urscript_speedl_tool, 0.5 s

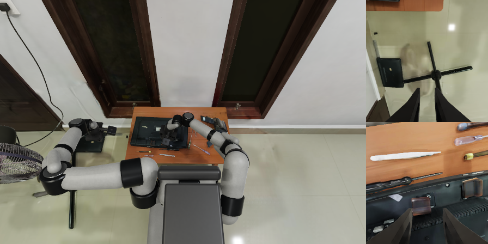R -101 1114 589, -26 95 -17, -96 -22 19, 35. L -440 968 516, 0 100 1, 0 1 -100, 17. Camera 1191, 0 84 54, 100 -1 0

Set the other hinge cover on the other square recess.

speedl(in_tool([0.069, -0.073, -0.168, -0.01, 0.00, -0.01]), a=5) # right
rq_move(56) # right
speedl(in_tool([0.000, 0.000, 0.000, 0.00, 0.00, 0.00]), a=5) # left
rq_move(205) # left
